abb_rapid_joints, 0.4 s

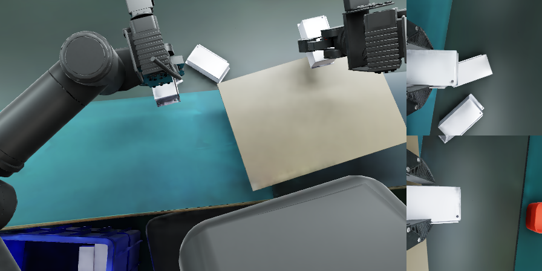R joints 73 -107 -54 -125 -129 21 -51, 432 -271 167, 43 1 -90, 3 -100 0, 52. L joints -57 35 -69 -101 141 28 89, 436 82 131, 18 1 -98, 5 -100 0, 52. Camera 148 47 867, 18 -4 -98, -21 -98 0
T_ROB_R: MoveAbsJ [72.7,-107.4,-54.2,-124.7,-129.2,20.7,-51.4], vmax, fine, tool0;
T_ROB_R: g_MoveTo 52.1;
T_ROB_L: MoveAbsJ [-57.3,34.9,-69.0,-100.9,141.0,28.2,88.9], vmax, fine, tool0;
T_ROB_L: g_MoveTo 52.3;

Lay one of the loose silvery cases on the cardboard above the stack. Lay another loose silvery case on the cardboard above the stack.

T_ROB_R: MoveAbsJ [71.1,-97.6,-53.1,-128.9,-124.8,26.5,-49.7], vmax, fine, tool0;
T_ROB_R: g_MoveTo 38.3;
T_ROB_L: MoveAbsJ [-63.5,30.8,-80.3,-107.9,143.3,13.4,89.9], vmax, fine, tool0;
T_ROB_L: g_MoveTo 38.0;
